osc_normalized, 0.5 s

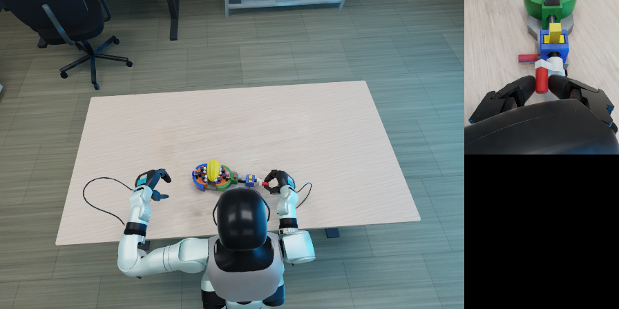R 298 -114 64, 12 72 -68, 98 -18 -2, 13, tips -10 72 124, -9 93 122, -47 42 55. L 261 272 174, -3 -49 -87, 100 -7 0, 48, tips 13 52 127, 14 108 132, 46 40 54. Camera -112 27 1105, 47 -1 -88, -5 -100 -2

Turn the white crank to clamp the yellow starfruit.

[-0.003, -0.002, -0.006, 0.000, 0.000, 0.000, 1.00, 0.000, 0.000, 0.000, 0.000, 0.000, 0.000, 0.000, 0.000, 0.000, 0.000, 0.000, 0.000, 0.000, 0.000, 0.000, -0.13, 0.000, 0.000, 0.000, 0.000, 0.000, 0.000, 0.000, 0.000, 0.000]
